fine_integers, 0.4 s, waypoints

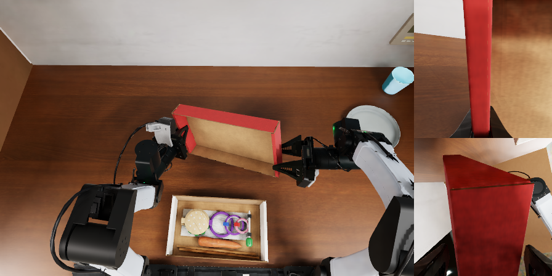R 299 -122 191, 9 96 -27, -94 17 30, 61. L 415 142 128, 87 -45 -22, -36 -87 35, 9. Camera 42 55 868, 42 2 -91, 2 -100 -1
29885,-12218,19097,-11227,17021,12048,6067,41542,14213,12849,21226,-1174,15463,879

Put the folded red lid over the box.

29792,-12146,19396,-11286,16974,11956,5954,41580,14314,12813,21172,-1232,15487,234
